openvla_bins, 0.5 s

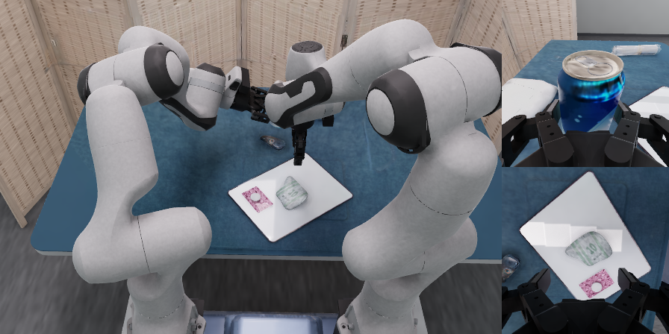R 125 -43 1317, 0 69 73, -2 73 -69, 85. L 84 -176 1504, 91 24 33, 5 72 -69, 64. Camera 1098, 0 -69 -73

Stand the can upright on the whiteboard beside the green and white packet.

169 92 106 129 140 141 254 175 198 61 128 142 142 71
